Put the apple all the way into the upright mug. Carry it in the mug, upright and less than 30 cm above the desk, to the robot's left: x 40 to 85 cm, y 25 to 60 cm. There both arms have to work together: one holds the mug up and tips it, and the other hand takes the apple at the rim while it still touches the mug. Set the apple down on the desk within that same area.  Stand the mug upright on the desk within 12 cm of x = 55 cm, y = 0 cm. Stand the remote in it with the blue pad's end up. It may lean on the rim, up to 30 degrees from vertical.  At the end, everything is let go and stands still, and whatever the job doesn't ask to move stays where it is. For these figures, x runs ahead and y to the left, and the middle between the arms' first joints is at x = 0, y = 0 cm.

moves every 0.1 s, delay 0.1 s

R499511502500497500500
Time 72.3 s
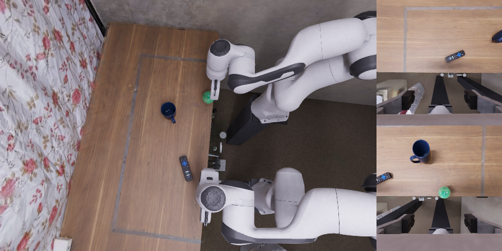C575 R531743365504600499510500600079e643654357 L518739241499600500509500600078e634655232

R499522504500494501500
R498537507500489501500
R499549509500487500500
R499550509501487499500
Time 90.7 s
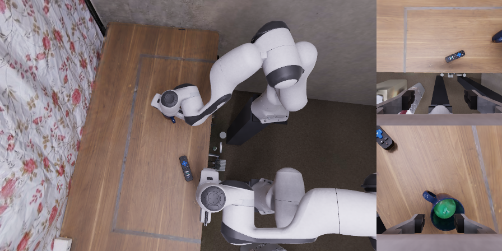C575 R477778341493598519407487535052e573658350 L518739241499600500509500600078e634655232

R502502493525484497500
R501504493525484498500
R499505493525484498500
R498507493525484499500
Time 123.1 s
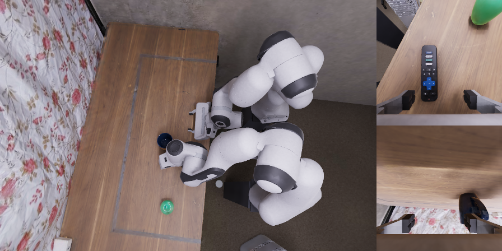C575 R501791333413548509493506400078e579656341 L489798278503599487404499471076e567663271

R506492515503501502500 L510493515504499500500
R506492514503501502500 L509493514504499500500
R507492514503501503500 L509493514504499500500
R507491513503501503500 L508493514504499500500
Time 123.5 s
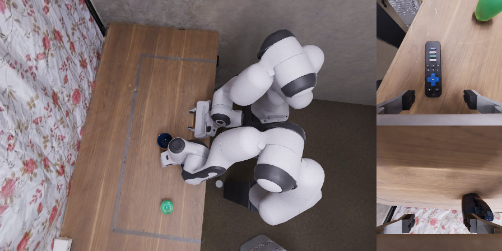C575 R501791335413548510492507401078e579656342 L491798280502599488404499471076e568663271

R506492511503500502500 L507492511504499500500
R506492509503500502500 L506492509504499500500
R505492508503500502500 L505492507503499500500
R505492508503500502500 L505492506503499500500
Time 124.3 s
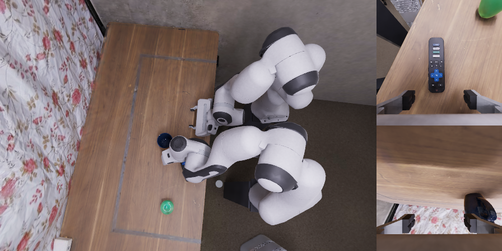C575 R503789337412546511492509401078e580655343 L492797283502599490404499470076e569662271

L502496501
hold
R499502500 L499501498
R499502500 L498502498
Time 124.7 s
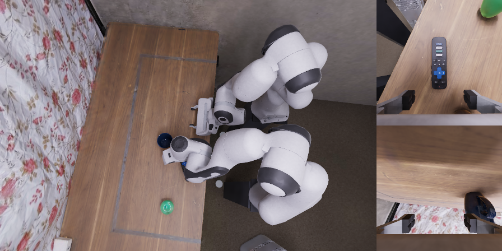C575 R503788338412545511492510401078e582654345 L493796284502600492405500470076e570661269

R499502500 L498502498
R499502500 L498502499
R499502500 L498502499
R499502500 L498502499
R499502500 L498502499
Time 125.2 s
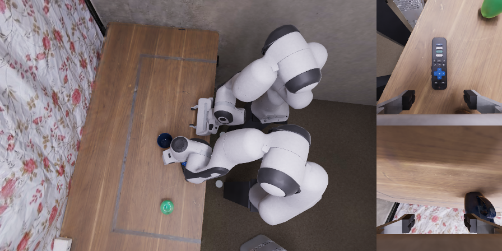C575 R503788338412545511492510401078e582654345 L493796283502600492405500470076e570661269

R499502500 L498502500
R499502500 L498502500
R499502500 L498501500
R499502500 L498511499
R499502500 L498520498
R499502500 L499529497
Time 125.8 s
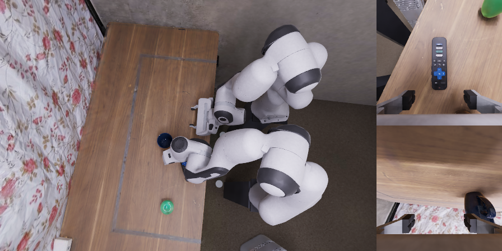C575 R503788338412545511492510401078e582654345 L493797283502600492405500470076e569661269

R499502500 L499532497
R499502500 L499530498
R498502500 L497525499
R498501499 L496519500
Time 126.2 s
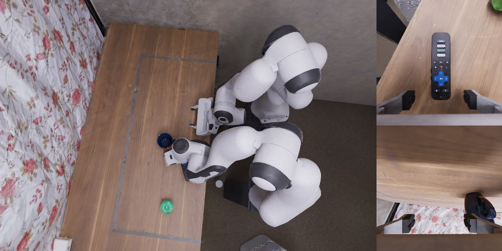C575 R503788338412546512492510401078e581654345 L494805282502600491405499469076e565665272

R498501499 L495515501
L495512501
L495508501
L495508501
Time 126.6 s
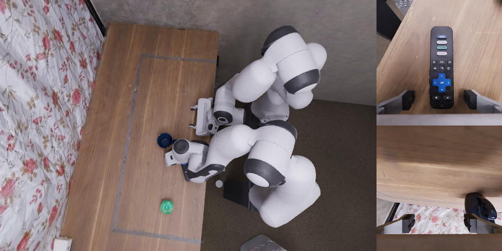C575 R503789338412545512492510401078e581655344 L494809282502599490405499469076e563668275

L495509501
L496510501
L496509501
L496507501
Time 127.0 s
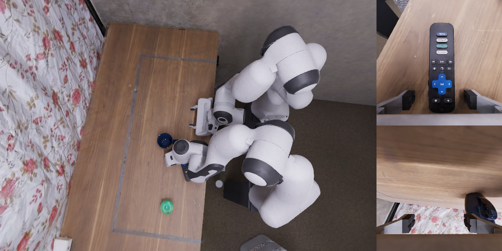C575 R503789338412545512492510401078e581655344 L494811282502600490405499469076e562669275

L495504501
L495502501
L495502501
L496502501
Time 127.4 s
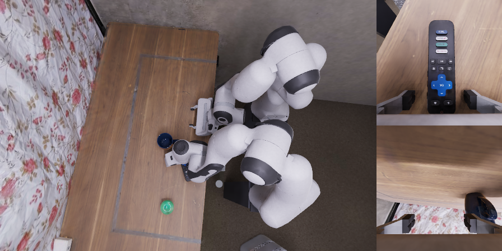C575 R503789338412545512492510401078e581655344 L494812282502600491405499469076e561670276

L498502500
hold
hold
hold
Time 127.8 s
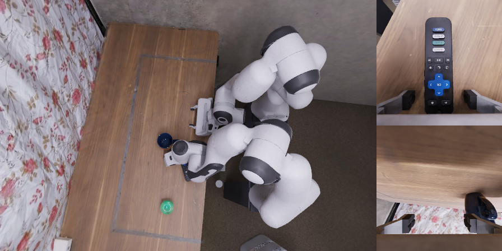C575 R503789338412545512492510401078e581655344 L493812282502600491405499470076e561670276

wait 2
L500499501500500500494
L500499501500500500494
L501499501500500500489
L501499500500500500489
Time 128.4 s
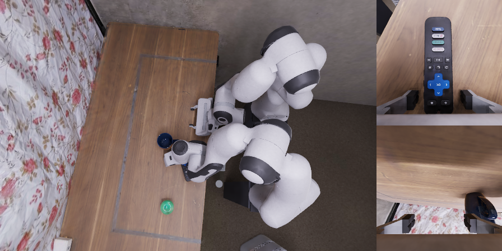C575 R503789338412545512492510401078e581655344 L493812282502600491405499470066e561671276

L501499500500500500494
L501499500500500500489
L501499500500500500489
L501499500500500500489
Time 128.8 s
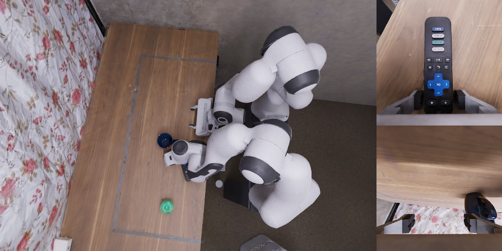C575 R503789338412545511492510401078e581655344 L493812282502600491405499470044e561671276

L501499500500500500489
L501499500500500500494
L501499500500500500494
L500484501501500500494
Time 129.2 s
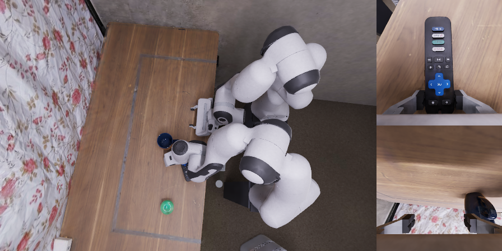C575 R503789338412545511492510401078e581655344 L493812282502600491405499470041e561670276

L498470502502500501504
L491450510509501502500
L487434517516502503500
L486426522523502503500
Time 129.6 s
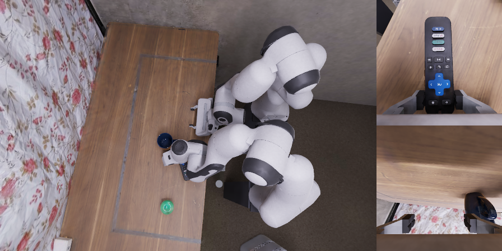C575 R503789338412545512492510401078e581655344 L490807284499600495405497470041e563668274

L485424523527502503500
L485429522529502503500
L485434521528503504500
L484439522527503504500
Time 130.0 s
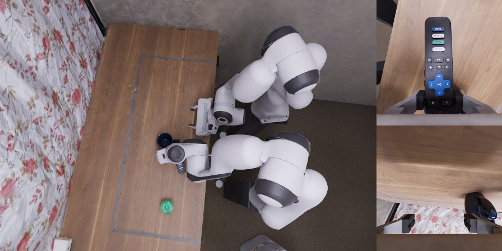C575 R503789338412546512492510401078e581655344 L484787292493598520404499471041e568659261

L483443524527503504500
L482447525527503504500
L482450525527503505500
L482454523527503506500
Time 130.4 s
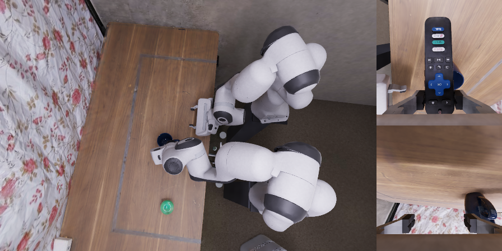C575 R503789338412546512492510401078e581655344 L478771299488588546404502473041e571655253

L482456522527503506500
L483461521527503506500
L484464520527503506500
L486470518526503506500
